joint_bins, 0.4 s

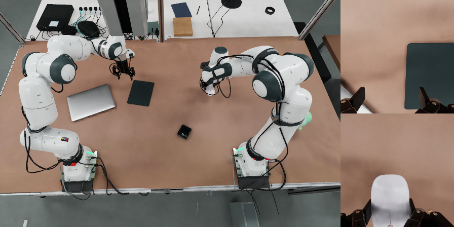R joints 51 13 -25 -136 12 147 5, 447 -313 77, -3 0 -100, 21 -98 -1, 62. L joints -10 33 -15 -102 3 119 -15, 530 276 80, -27 0 -96, -17 -98 5, 89. Camera -292 -11 1208, 44 -2 -90, -3 -100 1

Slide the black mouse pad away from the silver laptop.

129 128 127 128 128 129 128 64 128 128 128 128 128 128 128 254
